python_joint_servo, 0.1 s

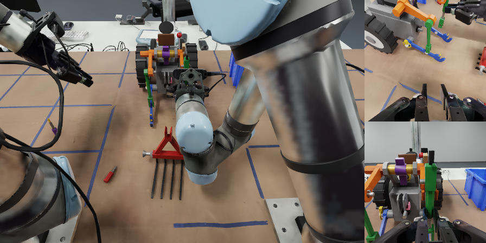R joints 129 -51 133 -244 -128 12, 458 -50 163, 97 -1 -24, -1 -100 0, 13. L joints -65 -74 -132 -69 54 94, 414 244 212, 21 -57 -79, -93 -38 3, 24. Camera -127 -1 562, 71 -5 -70, -5 -100 1
right.servo_j([2.249, -0.893, 2.313, -4.258, -2.234, 0.204])
right.gripper.move(0.013)
left.servo_j([-1.127, -1.285, -2.296, -1.201, 0.936, 1.647])
left.gripper.move(0.024)

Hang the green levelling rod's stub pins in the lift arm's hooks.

right.servo_j([2.241, -0.891, 2.307, -4.254, -2.227, 0.202])
right.gripper.move(0.000)
